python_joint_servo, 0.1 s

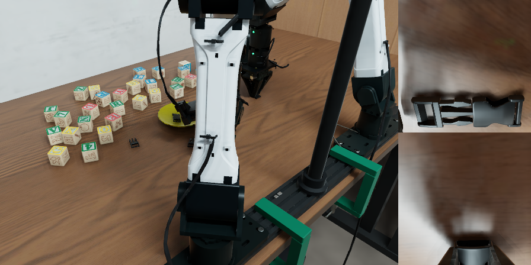R joints 4 110 66 -46 -1 0, 327 -228 13, -1 0 -100, 6 -100 0, 18. L joints -49 104 59 -45 0 -82, 200 26 17, -1 0 -100, 56 -83 0, 81. Camera -212 458 456, 62 -54 -56, -65 -76 0
right.servo_j([0.078, 1.926, 1.152, -0.799, -0.018, 0.002])
right.gripper.move(0.018)
left.servo_j([-0.860, 1.814, 1.033, -0.791, -0.005, -1.430])
left.gripper.move(0.081)

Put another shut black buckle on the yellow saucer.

right.servo_j([0.079, 1.931, 1.150, -0.803, -0.023, -0.006])
right.gripper.move(0.000)
left.servo_j([-0.854, 1.815, 1.026, -0.788, -0.012, -1.436])
left.gripper.move(0.082)
